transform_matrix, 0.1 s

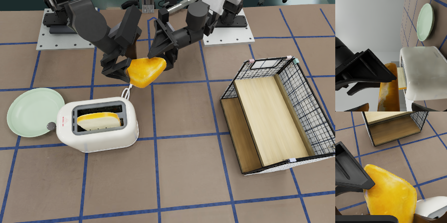R 429 -63 226, 17 68 -72, 96 -27 -2, 66. L 409 2 228, 44 -90 -4, -3 3 -100, 74. Camera 778 -5 702, -41 8 -91, 6 100 6
right matrix: 0.206 0.964 0.169 0.429 0.687 -0.265 0.676 -0.063 0.697 -0.023 -0.717 0.226; gripper: 0.066
left matrix: -0.900 -0.028 0.436 0.409 -0.436 0.027 -0.899 0.002 0.013 -0.999 -0.037 0.228; gripper: 0.074

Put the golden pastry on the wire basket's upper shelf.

right matrix: 0.206 0.963 0.171 0.429 0.686 -0.267 0.677 -0.063 0.698 -0.023 -0.716 0.226; gripper: 0.062
left matrix: -0.888 -0.027 0.460 0.417 -0.460 0.027 -0.887 -0.001 0.012 -0.999 -0.036 0.227
